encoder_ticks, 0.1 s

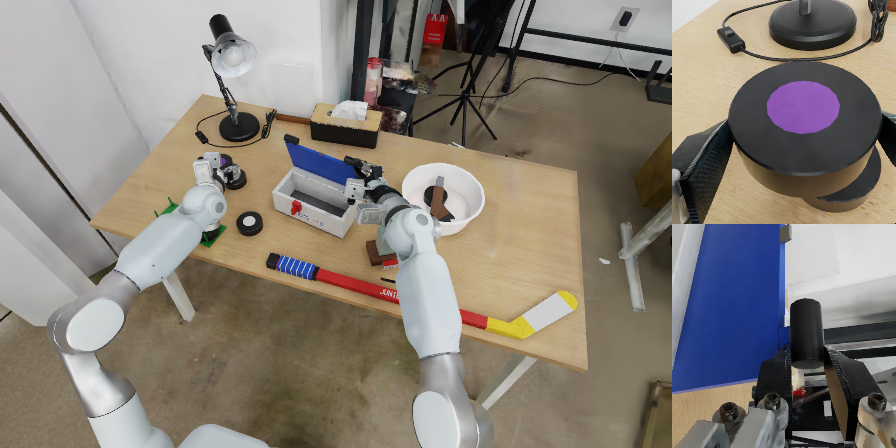R joints -102 -69 78 58 65 7 -26, 767 -24 225, 79 57 -23, 33 -7 94, 20. L joints 98 65 -55 -67 -161 17 -35, 783 402 90, 82 37 -43, 40 -92 -2, 76. Camera 30 -184 952, 58 17 -79, 28 -96 0
886,1259,2938,2705,2783,2128,1756,20,3158,2783,1426,1289,213,2241,1645,76

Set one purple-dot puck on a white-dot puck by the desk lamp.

886,1259,2938,2705,2783,2128,1756,0,3210,2822,1399,1343,185,2222,1601,35
